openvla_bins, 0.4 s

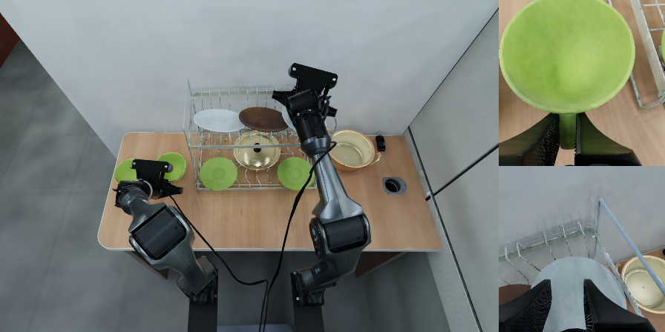R 151 -177 812, 19 -26 95, 94 31 -10, 30. L -273 63 965, 14 -3 99, 99 8 -14, 15. Camera 936, 1 -51 -86

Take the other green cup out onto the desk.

91 136 161 113 147 80 74 126 135 145 127 127 133 0
